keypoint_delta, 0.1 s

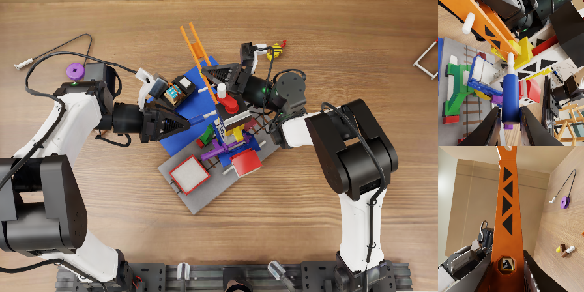R -35 710 399, -94 -12 33, -7 98 17, 22. L -84 718 284, 94 34 4, 29 -72 -63, 14. Camera 890, -1 95 31, 100 1 0

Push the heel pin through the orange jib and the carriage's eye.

R502500501498521504501479496 L496500498496512510504492491
